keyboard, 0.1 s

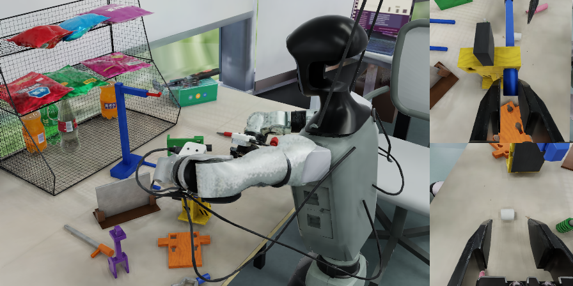R 55 673 1013, -38 56 -74, -89 0 46, 44. L -38 606 864, 26 72 64, 93 -1 -37, 17. Camera 710, 0 49 87, 100 0 0

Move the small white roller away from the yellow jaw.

R> a2 f3 s2 x1 L> x17
